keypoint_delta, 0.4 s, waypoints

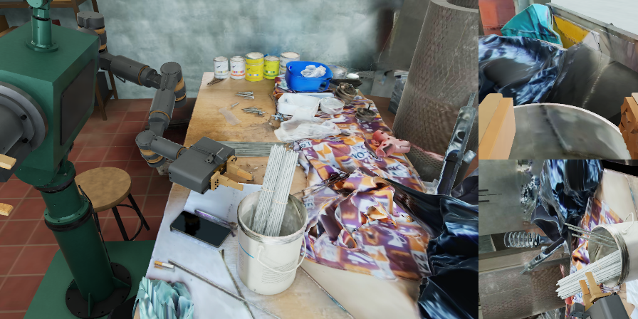R -297 276 329, 92 39 3, -39 92 -3, 72. L 6 480 588, 86 6 -50, -51 4 -86, 31. Camera 772, 0 58 81, 100 0 0

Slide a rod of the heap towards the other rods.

L470399528498520499502524509
